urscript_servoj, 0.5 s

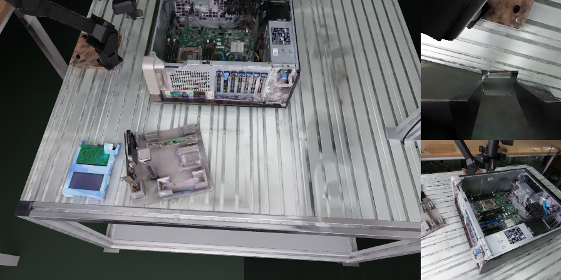R joints 94 54 50 -83 9 -138, 18 131 140, 15 7 -99, -78 62 -8, 42. Camera 710 -277 749, -31 34 -89, 74 67 0
servoj([1.6438, 0.9489, 0.8773, -1.4437, 0.1542, -2.4123])
rq_move(129)

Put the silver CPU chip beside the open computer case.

servoj([1.8764, 1.1698, 0.5980, -0.8817, 0.3185, -1.9898])
rq_move(146)
